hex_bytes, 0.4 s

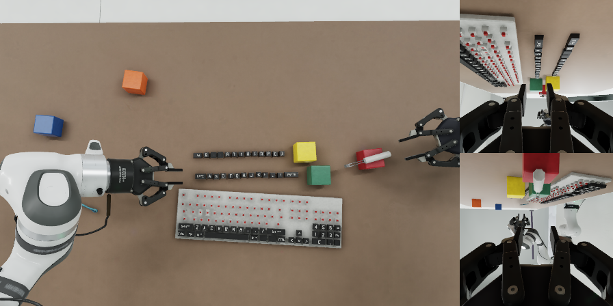R 408 730 90, -90 34 -26, 28 1 -96, 40. L -132 764 27, 82 57 1, -2 1 100, 28. Camera 867, 0 99 11, 100 0 0

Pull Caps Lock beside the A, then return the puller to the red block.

7F97FC7F98008008008B67FF7FA801800800800ACF
